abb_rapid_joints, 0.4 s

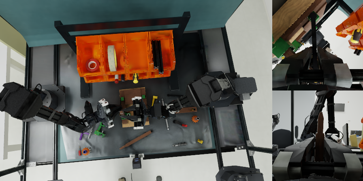R joints 18 35 30 18 -93 -8, -107 48 192, 2 90 44, 100 -2 0, 15. L joints -34 14 47 -75 -59 -99, -66 68 107, 42 -84 -33, 69 6 72, 8. Camera -198 -10 1043, 22 -1 -98, -8 -100 0
T_ROB_R: MoveAbsJ [18.5,35.4,29.7,18.0,-92.8,-7.7], vmax, fine, tool0;
T_ROB_R: g_MoveTo 14.9;
T_ROB_L: MoveAbsJ [-34.0,13.9,47.0,-74.6,-58.8,-99.3], vmax, fine, tool0;
T_ROB_L: g_MoveTo 7.7;

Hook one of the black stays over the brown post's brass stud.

T_ROB_R: MoveAbsJ [18.5,35.7,29.4,18.2,-92.8,-7.9], vmax, fine, tool0;
T_ROB_R: g_MoveTo 26.6;
T_ROB_L: MoveAbsJ [-34.3,14.1,47.0,-74.1,-58.7,-99.4], vmax, fine, tool0;
T_ROB_L: g_MoveTo 19.3;
